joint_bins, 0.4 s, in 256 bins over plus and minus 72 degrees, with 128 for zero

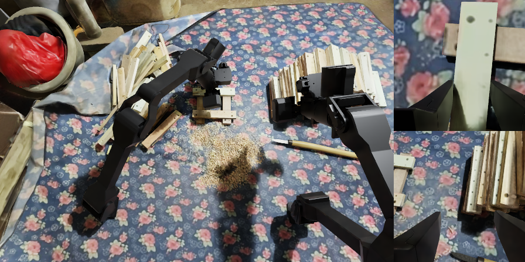R joints 9 63 61 -49 0 0, 292 -261 202, 61 11 -79, 17 -99 0, 45. L joints -36 141 123 -52 10 48, 437 -41 31, 18 -34 -92, -98 -11 -15, 28. Camera -40 4 781, 38 3 -93, 3 -100 -1

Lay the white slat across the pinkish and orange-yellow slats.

128 128 128 128 128 128 133 128 128 128 128 127 128 132
